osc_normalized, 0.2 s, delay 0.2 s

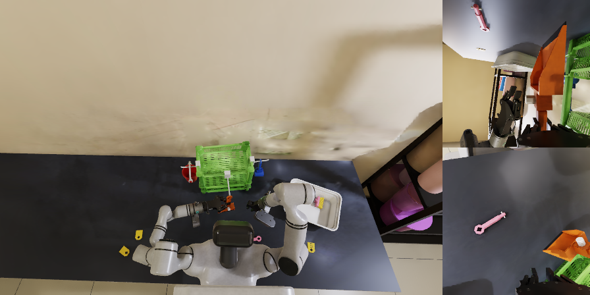R 281 -121 204, 13 34 -93, 36 86 36, 22. L 300 3 238, 25 -97 -5, 96 25 -13, 15. Camera -126 14 1422, 54 2 -84, 3 -100 -1

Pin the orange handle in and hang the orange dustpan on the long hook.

[0.000, 0.000, 0.000, 0.000, 0.000, 0.000, 0.29, 0.021, -0.004, -0.015, 0.031, 0.013, 0.013, 1.00]
